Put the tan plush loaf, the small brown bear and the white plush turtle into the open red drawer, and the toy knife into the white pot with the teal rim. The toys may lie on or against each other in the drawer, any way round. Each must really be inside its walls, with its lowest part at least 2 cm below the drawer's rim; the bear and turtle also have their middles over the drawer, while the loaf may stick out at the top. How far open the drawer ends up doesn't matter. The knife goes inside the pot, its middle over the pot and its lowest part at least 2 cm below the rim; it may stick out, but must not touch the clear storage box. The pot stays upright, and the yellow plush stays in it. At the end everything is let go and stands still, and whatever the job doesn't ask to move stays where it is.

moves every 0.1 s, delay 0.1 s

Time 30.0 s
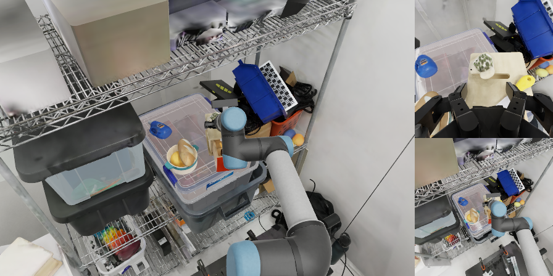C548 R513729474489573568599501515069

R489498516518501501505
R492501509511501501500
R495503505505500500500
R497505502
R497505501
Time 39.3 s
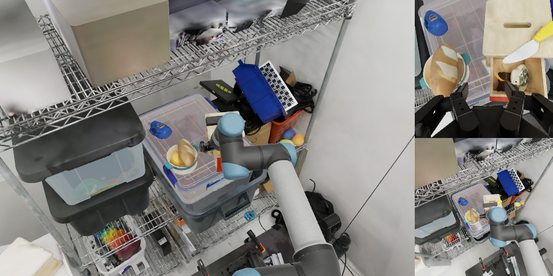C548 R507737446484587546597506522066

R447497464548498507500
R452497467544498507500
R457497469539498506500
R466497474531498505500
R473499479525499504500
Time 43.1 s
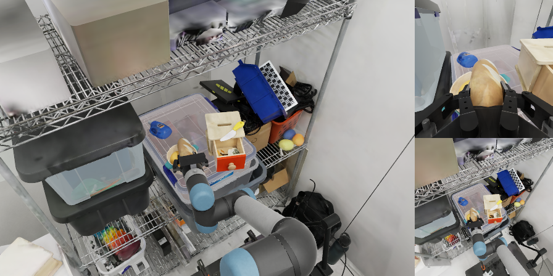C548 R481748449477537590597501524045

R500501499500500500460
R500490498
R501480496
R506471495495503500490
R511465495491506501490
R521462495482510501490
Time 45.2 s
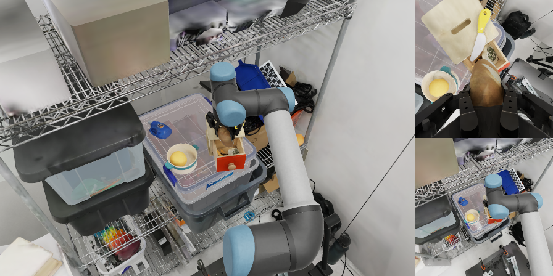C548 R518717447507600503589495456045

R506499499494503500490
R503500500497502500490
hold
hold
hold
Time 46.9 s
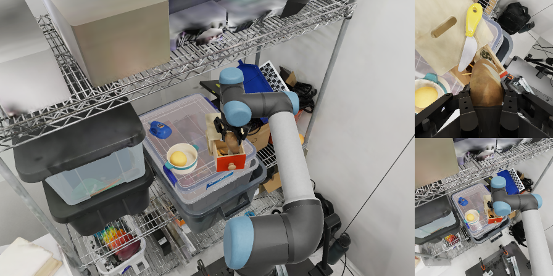C548 R525730450507600496590492457045

R506512502
R503506500500499500523
R502502499500499500523
R501500499500499500523
R501500499500500500523
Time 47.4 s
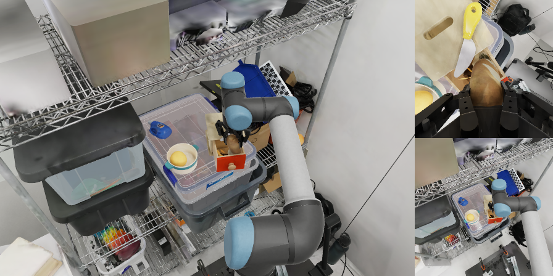C548 R527733451507600497591492459045

R500499499500500500523
R500499499500500500509
hold
hold
hold
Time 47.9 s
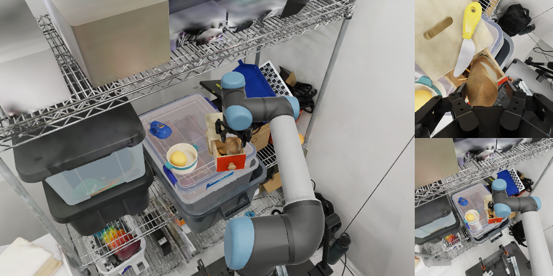C548 R527733451507600496591492459068

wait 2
R499490500
R498479501
R499473507504502498500
R500470512507504497500
R501477523513507494493
R503485531518510492493
R505492543526514488486
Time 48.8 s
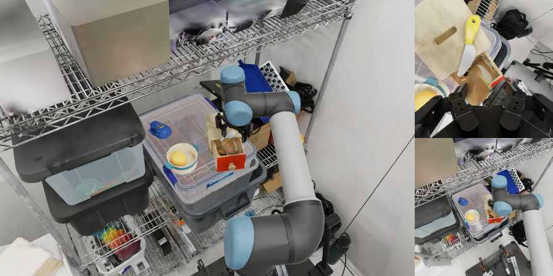C548 R527726453509600501589492456068

R508496552532517485486
R508498553534518484484
R508498552533518485488
R506498543528515488489
R504498535523512490492
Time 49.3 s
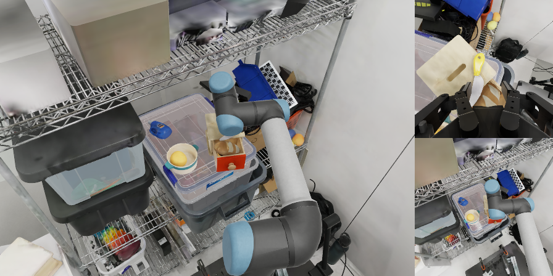C548 R529725468525592529580497440052

R502500523515508493495
R500501515509505496500
R499502508505502498500
R498503505
R498503503
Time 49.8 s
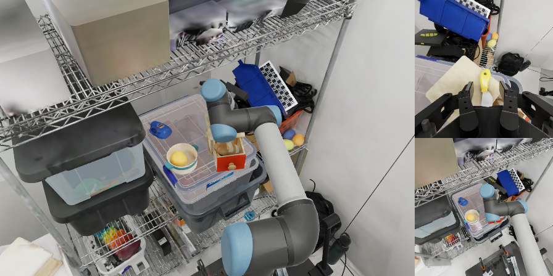C548 R530724475534585541575502433046

R498503502
R498503501
R498502501
hold
hold
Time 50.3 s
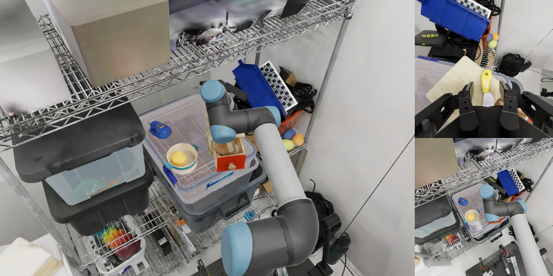C548 R530725475534585541575503433046

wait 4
R504508503500501500500
R507517506501502499500
R509525509
R512531511
R512532511
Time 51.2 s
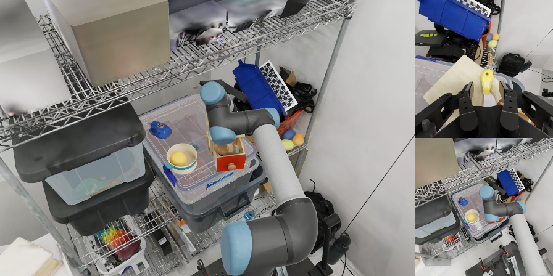C548 R530728476534584541574503433046

R512531511
R510523508
R507515505
R505509503
R503505501
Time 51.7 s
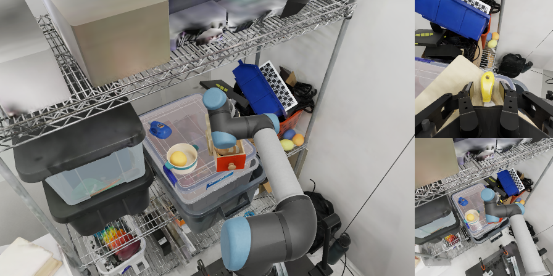C548 R533735479535584542574503432046

R503502501500500500460
R502501500500500500460
R502501500500500500460
hold
R501500500500500500462
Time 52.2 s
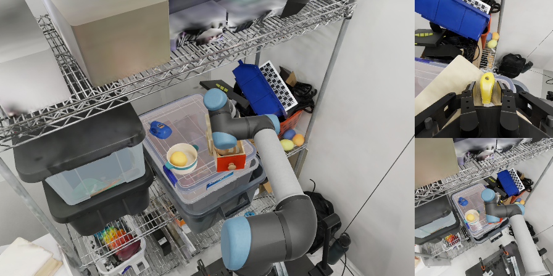C548 R533736479535584542574503432031

R501500500500500500476
R501500500500500500476
R500491499500500500476
R499481498
R492476497500499500490
R486472497501497500490
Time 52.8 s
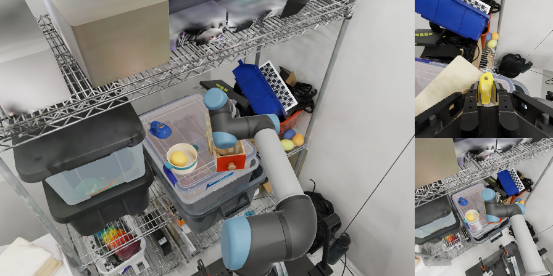C548 R533735479535584541574502432024

R473478496503494499490
R463484495505492499490
R447492493507487498490
R434497492509483497490
R426501491512478495490
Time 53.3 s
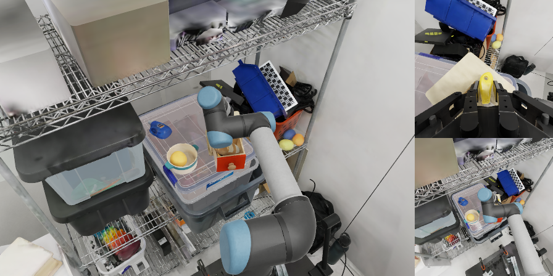C548 R525731478533583546578503437024

R421503490514473494490
R422503490517467493490
R424503490519463492490
R428503490521460492490
R431502490521459492490
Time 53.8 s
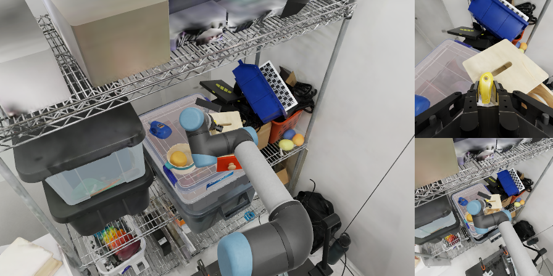C548 R503733475521573565593506463024

R439501490520462492490
R445500491518465493490
R456499492515471494490
R464499493512477495490
R475499495508484497490
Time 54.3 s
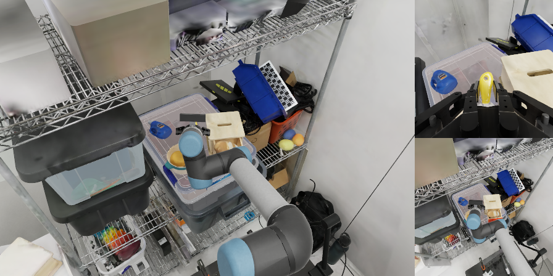C548 R486734473497558582600503502024

R483500496505490498490
R489500497503495499490
R493500498502497500490
R495500498
R496500499
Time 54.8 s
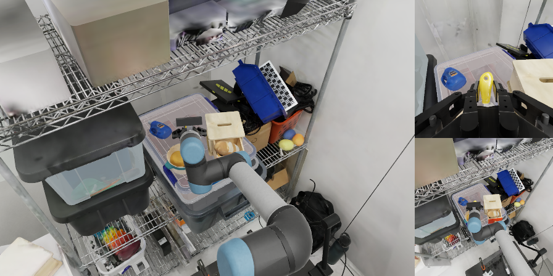C548 R482734472490553584599500512024

R497500499
R498500499
hold
hold
hold
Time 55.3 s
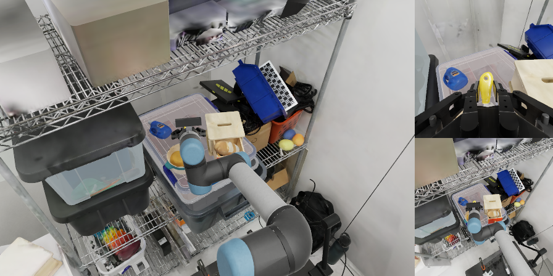C548 R481734471488552584599501513024

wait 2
R502508496502500500490
R503516491504500500490
R504526486507501500490
R504533482509501501490
R504533482509501501490
R504532482509500501490
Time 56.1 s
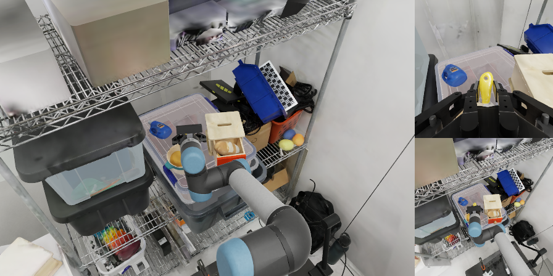C548 R482739469489548587599501513024

R503528484508500500490
R503525486507500500490
R502517490505500500490
R502511493503500500490
R501505497502500500514
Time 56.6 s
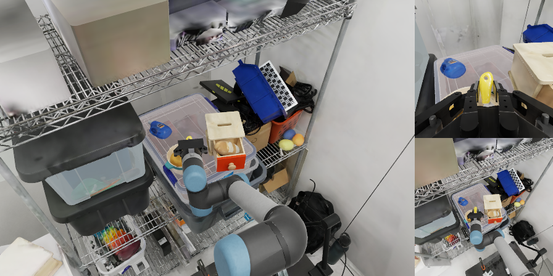C548 R483747464488542590599501513024

R501502499501500500513
R500500500500500500513
R500500500500500500513
R500500500500500500513
hold
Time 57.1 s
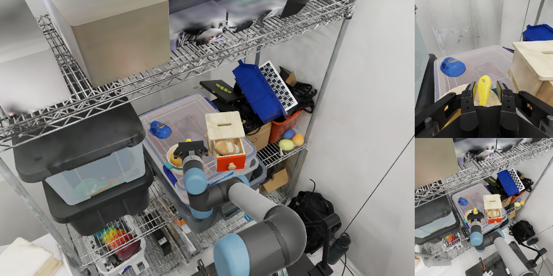C548 R483748464488541591599501513038

hold
hold
R501492491
R502484483
R506471474497499499500
R510459467495499499500
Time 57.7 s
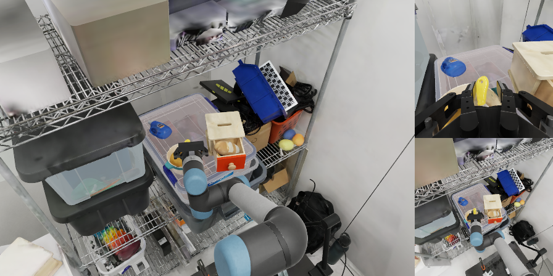C548 R483747462488541590599500513038

R518447466489497498511
R524438467483496497511
R533433467477495496522
R539429467473494495522
R546435464469492494529
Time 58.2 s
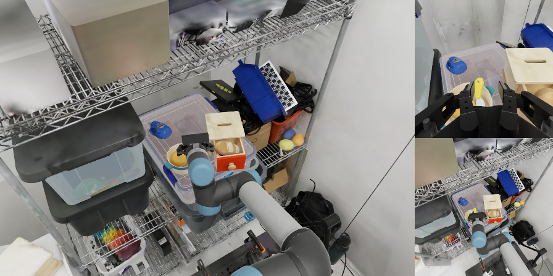C548 R489732453487553584599499516046

R550441461465491494523
R550455461465491494527
R548467462467492495522
R540477467472494496519
R533485473478495497513
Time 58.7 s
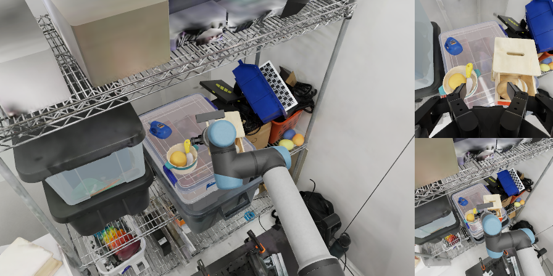C548 R503718443486580559597498525074

R523489482485497498509
R515492489491498499500
R509493494496499499500
R505495497
R503495499
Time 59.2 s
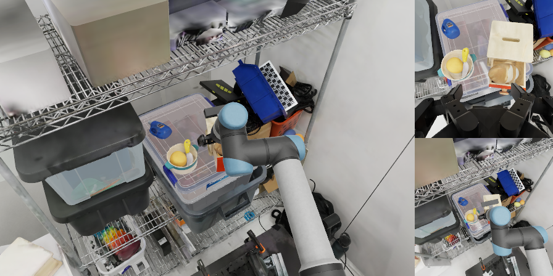C548 R509716438487588545596500529085

R502496500
R502496500
R501496500
R501498500
hold
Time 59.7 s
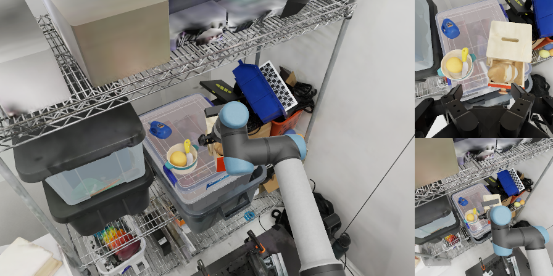C548 R510715438487588545596500529085

hold
hold
hold
hold
hold
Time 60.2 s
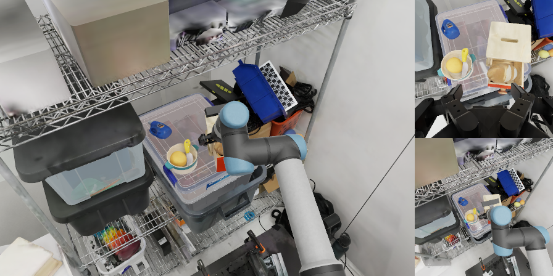C548 R510714438487588545596499529085

hold
hold
hold
hold
hold
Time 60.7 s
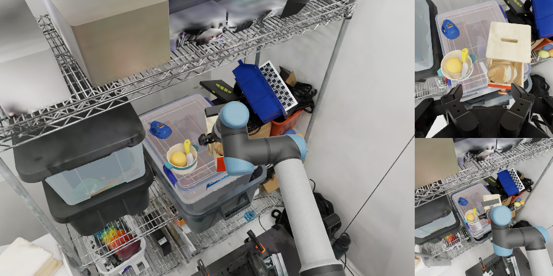C548 R510714438487588545596499529085

hold
hold
hold
hold
hold
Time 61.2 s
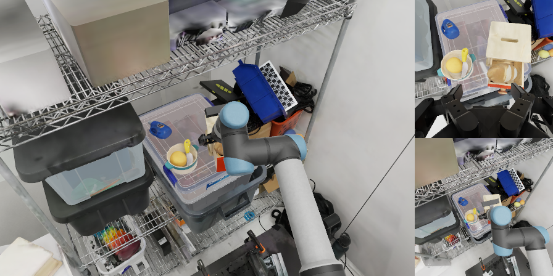C548 R510715438487588545596499529085

done
